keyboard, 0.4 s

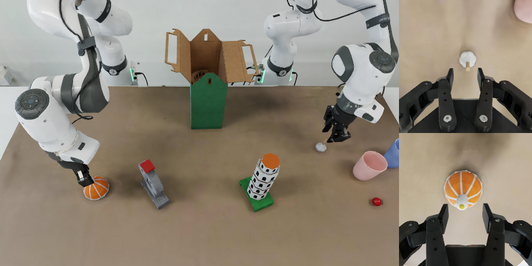R -334 762 376, 1 100 1, 48 1 -88, 51. L 487 791 561, 0 100 1, 8 1 -100, 44. Camera 878, 2 81 58, 100 -2 0

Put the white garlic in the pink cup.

R> x1 L> f10 w1
